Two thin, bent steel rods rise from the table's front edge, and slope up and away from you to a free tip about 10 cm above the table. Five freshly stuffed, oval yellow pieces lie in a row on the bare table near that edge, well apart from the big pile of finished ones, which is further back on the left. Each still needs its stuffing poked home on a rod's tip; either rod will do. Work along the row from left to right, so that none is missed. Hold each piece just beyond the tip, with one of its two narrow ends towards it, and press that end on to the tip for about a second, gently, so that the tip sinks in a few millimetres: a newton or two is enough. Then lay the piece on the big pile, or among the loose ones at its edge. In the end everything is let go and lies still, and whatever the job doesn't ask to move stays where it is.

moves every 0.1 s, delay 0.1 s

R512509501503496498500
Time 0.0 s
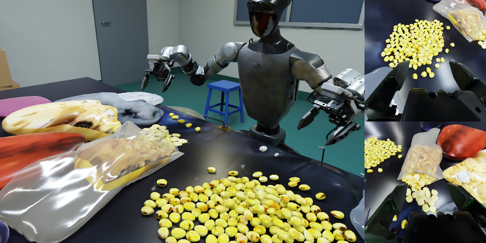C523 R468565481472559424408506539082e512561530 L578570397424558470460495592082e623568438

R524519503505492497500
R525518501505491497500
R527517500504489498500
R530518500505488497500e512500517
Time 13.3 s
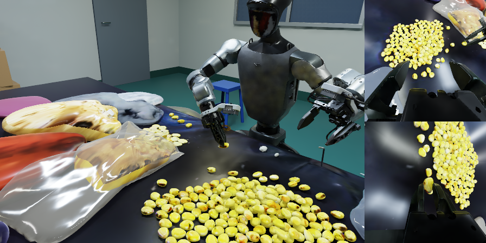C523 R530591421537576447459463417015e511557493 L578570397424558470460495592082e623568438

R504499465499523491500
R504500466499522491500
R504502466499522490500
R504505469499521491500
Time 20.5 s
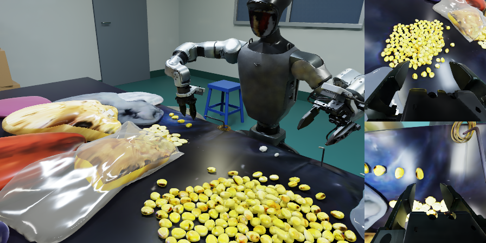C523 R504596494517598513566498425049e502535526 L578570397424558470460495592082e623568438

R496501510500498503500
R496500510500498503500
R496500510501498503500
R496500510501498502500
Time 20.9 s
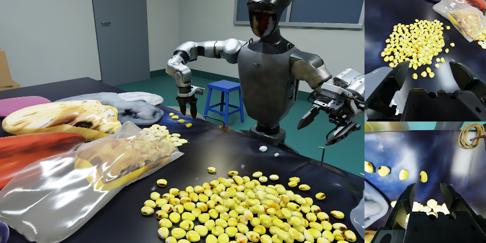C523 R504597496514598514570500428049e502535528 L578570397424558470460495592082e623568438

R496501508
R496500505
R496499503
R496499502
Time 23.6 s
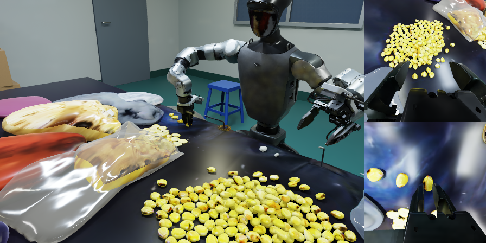C523 R502604499510599512570502429015e503538529 L578570397424558470460495592082e623568438

R506459467485499507500
R508466459484499507500
R507473460485500506500
R506480465487501505500
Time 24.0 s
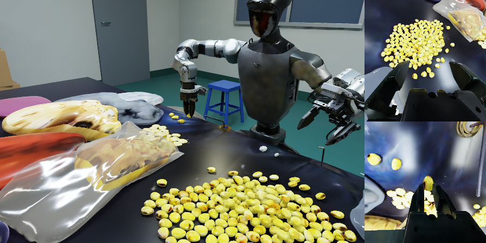C523 R504592487502600495572495430015e503532531 L578570397424558470460495592082e623568438

R506480465488501505500
R506480465488500506500
R505481467489500505500
R503487478492501503500
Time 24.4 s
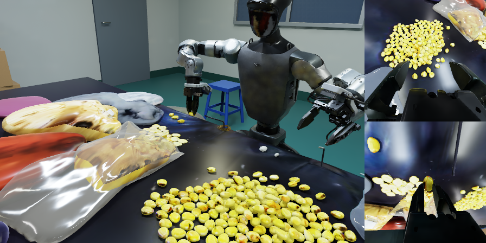C523 R506586477496598483572491431015e503532529 L578570397424558470460495592082e623568438

R507492483493501503500
R510495486493501503500
R511496486493500503500
R508496488494500503500
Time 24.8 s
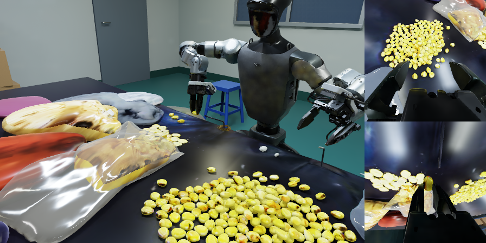C523 R509584471493596474572487432015e502534527 L578570397424558470460495592082e623568438

R507497490496500503500
R505498492497500502500
R504500497
R504501501
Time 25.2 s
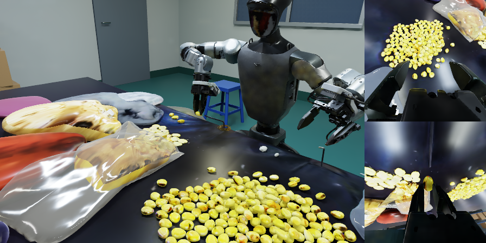C523 R512583469491595470572486432015e502535527 L578570397424558470460495592082e623568438

R505503504
R504502503
R502501501
hold
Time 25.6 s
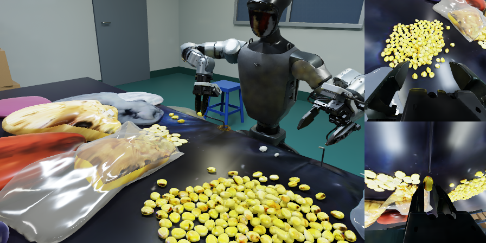C523 R513584470491595470573486433015e502535527 L578570397424558470460495592082e623568438

hold
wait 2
R502501502
R504502504
R503502503
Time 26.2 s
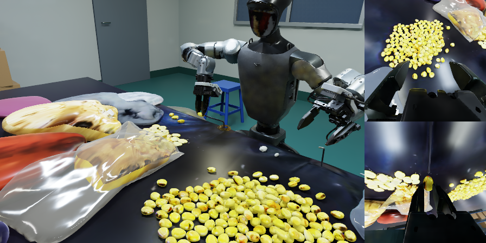C523 R514585471491595470572486432015e502535528 L578570397424558470460495592082e623568438

R503502503
R504503503
R504502503
R502501501
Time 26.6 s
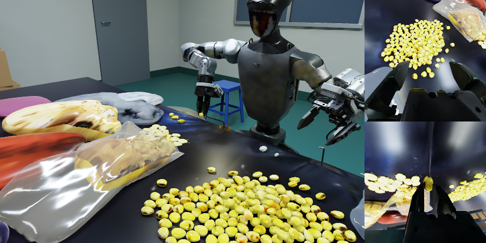C523 R515586471490595470572486432015e503535529 L578570397424558470460495592082e623568438

hold
hold
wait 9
R494496492499504498500
R488491483498508495500
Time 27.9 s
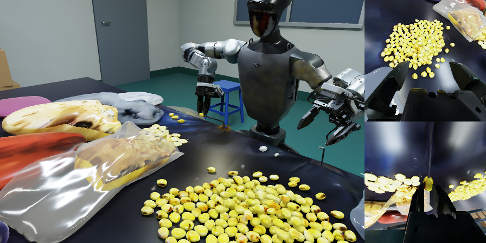C523 R515585471490595469572486432015e502536528 L578570397424558470460495592082e623568438

R488492474497514490500
R493495471496518487500
R498499470496520486500
R499501470496521486500
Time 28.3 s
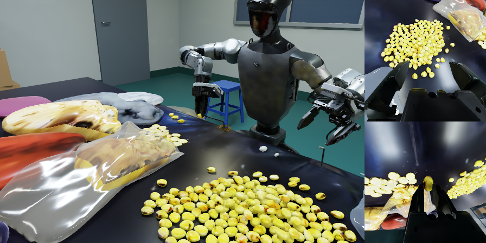C523 R513584462498594467557474422015e501539522 L578570397424558470460495592082e623568438

R502502469496521486500
R501502470496522487500
R502502469496522487500
R501501469496522487500
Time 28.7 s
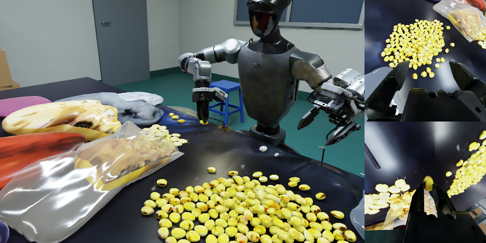C523 R516586452506593463532464412015e501546515 L578570397424558470460495592082e623568438

R502501469495522487500
R502501469495521487500
R503501468495521487500
R502501468495521487500
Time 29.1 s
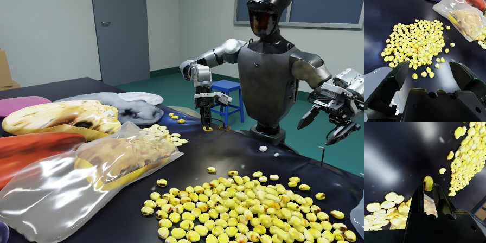C523 R518587443511590458507458410015e503551508 L578570397424558470460495592082e623568438

R503500468495521487500e507509477
R502500468495521487500
R502500468495521487500
R503501468495520487500
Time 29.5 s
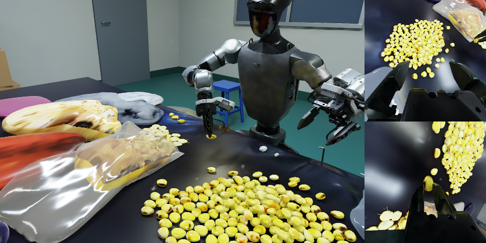C523 R521590431516586451474456414015e507556500 L578570397424558470460495592082e623568438

R502499468494520487500
R500498468494521487500
R501498468495521487500
R502498468495521487500
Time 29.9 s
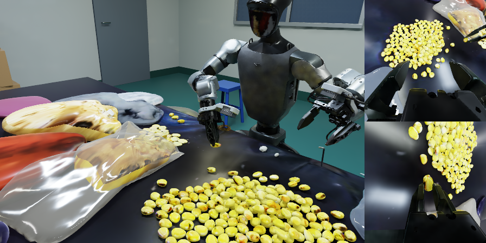C523 R523592421517581443448459425015e513559492 L578570397424558470460495592082e623568438

R501498468495521487500
R502499468495521487500
R501501469495521487500
R500504470495521487500
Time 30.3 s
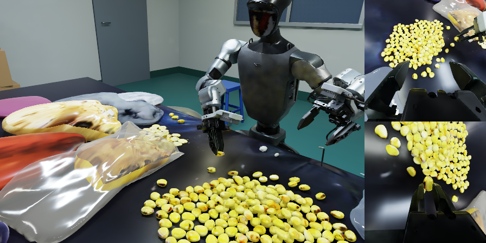C523 R525593411515575436425466443015e520561485 L578570397424558470460495592082e623568438

R502506472495518488500
R500508477496516489500
R503505481496512492500
R504504484496508494500
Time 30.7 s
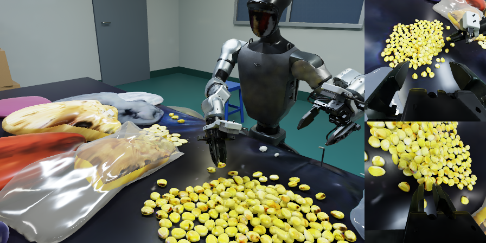C523 R525598404510572431411476462015e527561479 L578570397424558470460495592082e623568438

R503503487497505497500
R504501489497503498500
R505500490497502498500
R506499490497501498500
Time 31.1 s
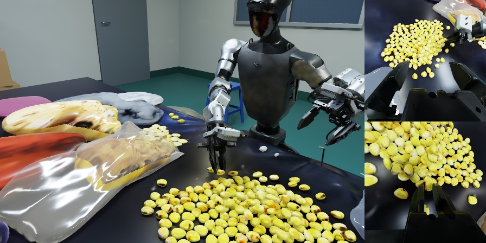C523 R524601401508570429407479469015e530560477 L578570397424558470460495592082e623568438

R506499489498501498500
R506499489498501498500
R506498491
R506496494
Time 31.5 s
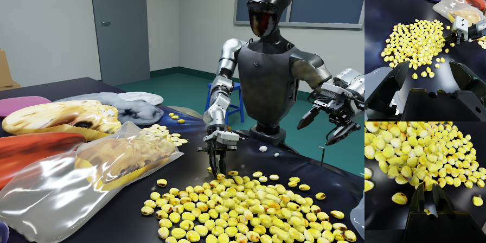C523 R525603400508570429406482472015e531559475 L578570397424558470460495592082e623568438

R506493494498498501500
R507492494498497501500
R507493495498498501500
R507493495498498501500
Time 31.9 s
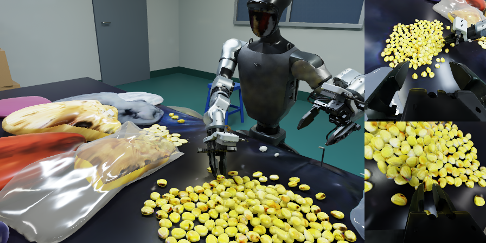C523 R525603399508569429406482472015e531558475 L578570397424558470460495592082e623568438

R505493495498498501500
R503497498
R502498499
hold
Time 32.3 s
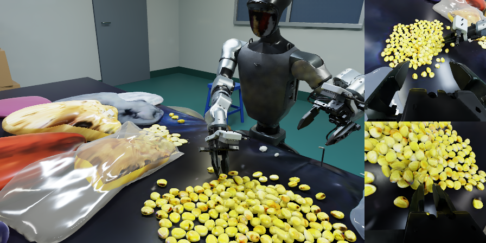C523 R526601398508568427406481471015e532558475 L578570397424558470460495592082e623568438

hold
hold
hold
R500501500500500500519
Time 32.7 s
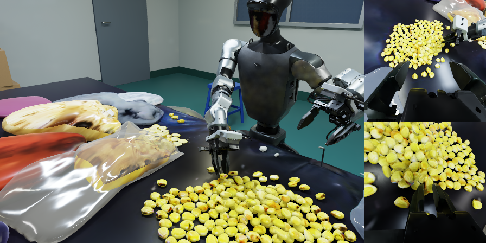C523 R526601398508568427406481471015e532558475 L578570397424558470460495592082e623568438

R500500500500500500519
R500500500500500500514
R500499500
R497487513502496501500
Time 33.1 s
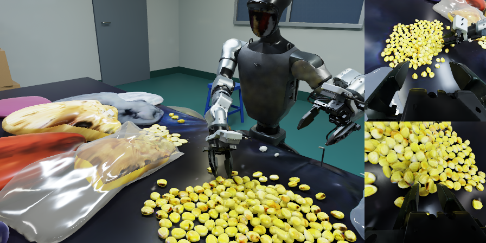C523 R526601398508568427406481471035e530559476 L578570397424558470460495592082e623568438

R494475526504492503500
R489472535504488505500
R492478536505486506500
R491485535505486505500
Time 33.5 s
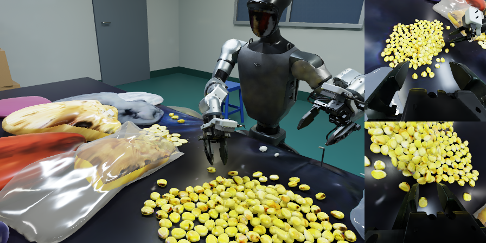C523 R523594409515572433411480459035e523562483 L578570397424558470460495592082e623568438

R489489536505487505500
R489492537505486504500
R489493537505486504500
R489492536504486504500
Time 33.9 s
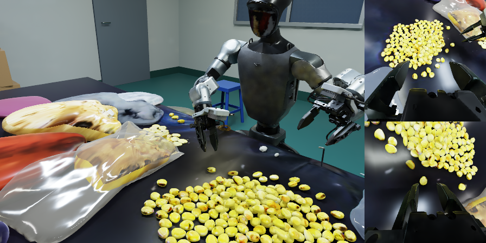C523 R518592422520578441420478444035e514562493 L578570397424558470460495592082e623568438

R488493536504486504500
R487493536504487503500
R485493536504487503500
R486492536504487503500
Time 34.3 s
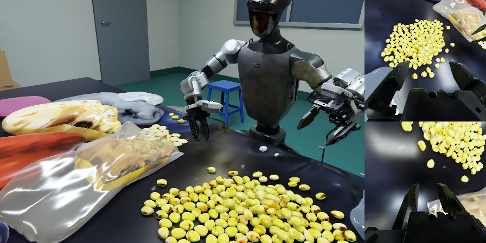C523 R513592436525584451432480429035e508559503 L578570397424558470460495592082e623568438

R484491535503488504500
R483492536503488504506
R483493536503488504506
R484492536503487504500
